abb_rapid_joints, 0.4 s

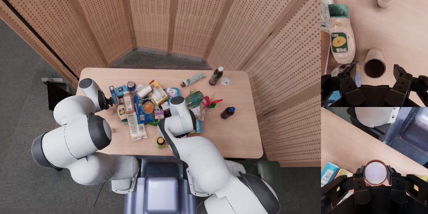R joints -5 -29 41 -164 19 115 119, 202 -121 150, -33 -21 -92, -53 85 0, 39. L joints 5 0 18 -151 0 151 138, 394 410 112, 0 0 -100, -33 94 0, 70. Camera 3 18 1154, 36 1 -93, 3 -100 0
T_ROB_R: MoveAbsJ [-5.0,-28.7,41.3,-163.5,19.0,115.5,119.2], vmax, fine, tool0;
T_ROB_R: g_MoveTo 38.7;
T_ROB_L: MoveAbsJ [4.7,-0.4,17.7,-151.5,0.4,150.8,137.5], vmax, fine, tool0;
T_ROB_L: g_MoveTo 69.9;

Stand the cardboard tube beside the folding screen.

T_ROB_R: MoveAbsJ [-4.4,-31.6,40.0,-162.6,19.0,111.8,118.5], vmax, fine, tool0;
T_ROB_R: g_MoveTo 0.0;
T_ROB_L: MoveAbsJ [4.3,5.1,17.2,-151.5,-3.7,156.3,142.4], vmax, fine, tool0;
T_ROB_L: g_MoveTo 25.3;
